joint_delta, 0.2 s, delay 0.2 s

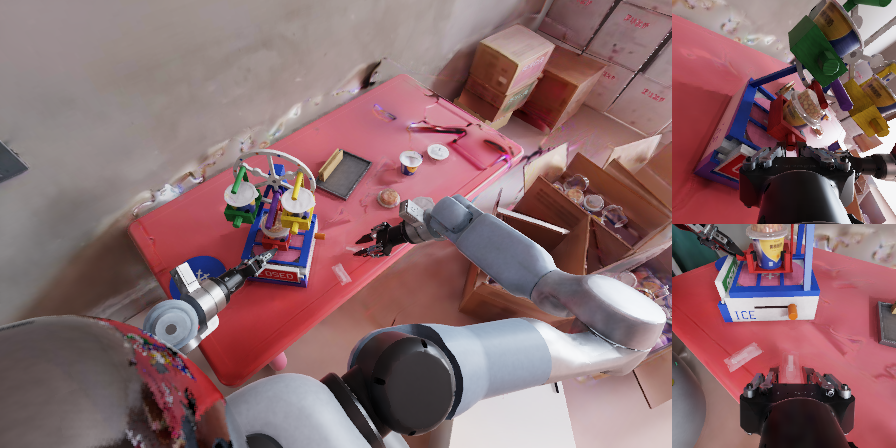R joints -119 27 70 97 38 -7 -48, 338 -443 13, 51 48 -71, 69 -73 0, 36. L joints 19 -66 37 -105 -99 21 -24, 421 -230 102, 31 -87 -40, -49 -50 71, 16. Camera -22 -100 883, 44 -33 -83, -59 -81 0

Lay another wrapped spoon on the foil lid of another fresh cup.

R509489483491503510504499 L500500500500500500500484
